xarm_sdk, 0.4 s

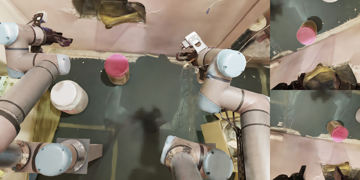R 446 -207 859, 49 19 -85, -15 98 13, 59. L 547 354 799, 45 -32 -84, 51 86 -5, 59. Camera 77 1 1629, 26 1 -97, 3 -100 0
right.set_servo_cartesian([446.1, -206.6, 859.4, 171.1, 30.7, -175.9])
right.set_gripper_position(571)
left.set_servo_cartesian([546.6, 353.8, 798.9, -176.7, 33.1, 150.8])
left.set_gripper_position(568)

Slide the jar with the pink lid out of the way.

right.set_servo_cartesian([449.2, -104.1, 727.2, 166.0, 31.9, -173.4])
right.set_gripper_position(394)
left.set_servo_cartesian([618.3, 342.3, 624.5, -175.6, 36.6, 131.2])
left.set_gripper_position(397)
